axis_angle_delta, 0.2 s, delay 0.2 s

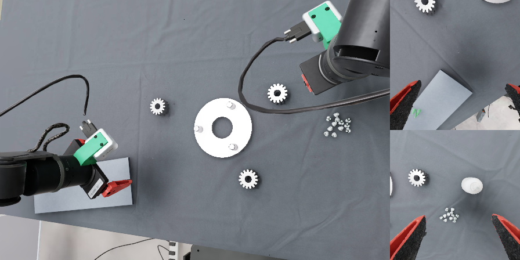R 438 -224 153, 14 10 -98, 44 -90 -3, 77. L 271 205 152, 7 -10 -99, -70 -72 2, 98. Camera 298 -197 703, 8 36 -93, 3 -93 -36

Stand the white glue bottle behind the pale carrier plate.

right position: 4.7 -1.8 -1.4; rotation: -0.09 -0.40 -0.91 6.7; gripper: 7.6
